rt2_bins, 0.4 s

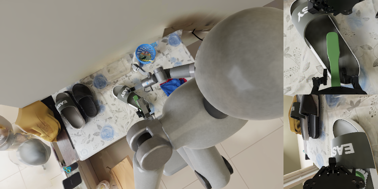R 298 189 99, 14 82 -56, 8 -57 -82, 0. L 164 156 43, 60 0 -80, 0 -100 0, 35. Camera 42 222 1158, 19 -10 -98, -47 -88 0

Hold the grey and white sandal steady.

0 128 128 137 128 127 128 255 124 128 156 127 128 128 55
